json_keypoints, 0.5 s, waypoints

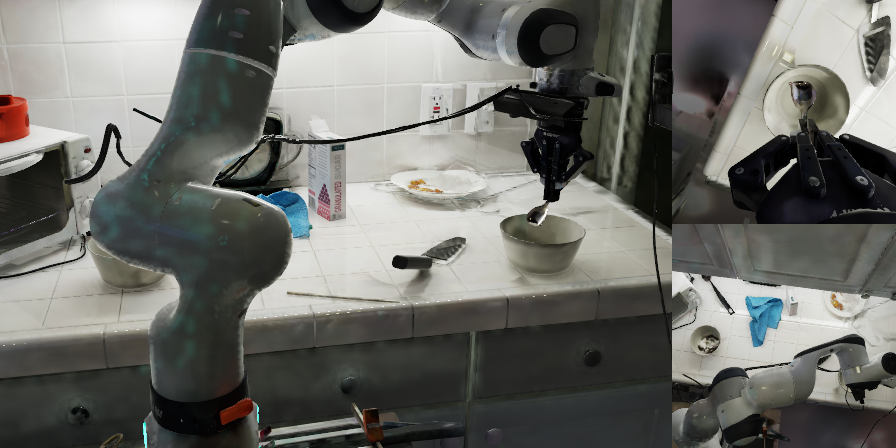R 281 -623 133, 0 0 -100, 90 43 0, 8. Camera -853 45 572, 90 -23 -36, -25 -97 -1
{"arm": {"points": [281.0, -623.1, 252.6, 268.2, -629.1, 132.6, 293.6, -616.9, 132.6]}}

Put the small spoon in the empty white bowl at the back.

{"arm": {"points": [282.2, -631.7, 195.6, 273.1, -636.0, 75.6, 291.2, -627.4, 75.6]}}
